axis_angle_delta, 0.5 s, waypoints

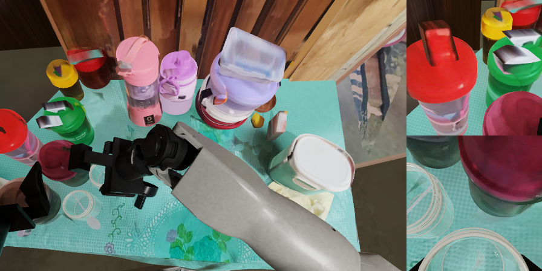R 441 121 99, 3 62 -79, 100 -7 -2, 58. L 438 259 191, 92 2 -40, 2 -100 0, 89. Camera 309 18 646, 35 -20 -92, -13 -98 16

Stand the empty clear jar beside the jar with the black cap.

right position: 0.0 -6.1 4.4; rotation: 0.01 -0.07 -1.00 15.3; gripper: 5.2
left position: 0.0 0.0 0.0
